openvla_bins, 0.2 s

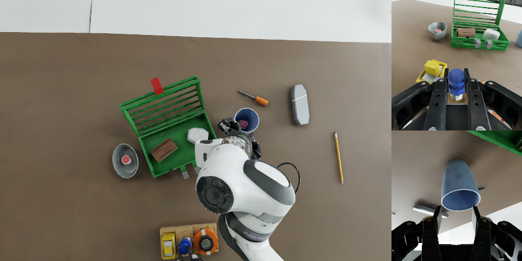R 142 -2 736, 33 -33 89, -72 -70 1, 47. L -32 346 720, -32 -77 56, 92 -39 -1, 25. Camera 875, 2 -15 -99

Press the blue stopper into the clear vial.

133 125 127 129 121 139 135 128 127 123 127 128 128 0
